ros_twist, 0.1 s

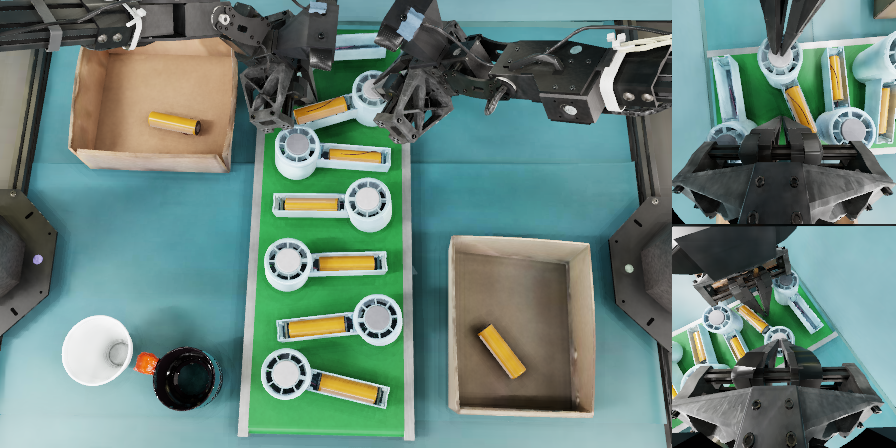R 224 -64 97, 33 59 -74, 87 -49 0, 0. L 234 33 44, -4 -48 -88, -100 6 1, 0. Camera -156 -17 781, 27 1 -96, 2 -100 -1

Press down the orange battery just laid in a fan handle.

right_twist: {linear: {x: 0.004, y: 0.003, z: 0.001}, angular: {x: 0.00, y: 0.00, z: 0.00}}
right_gripper: {position: 0.000}
left_twist: {linear: {x: -0.003, y: 0.009, z: -0.015}, angular: {x: 0.00, y: 0.00, z: 0.00}}
left_gripper: {position: 0.000}
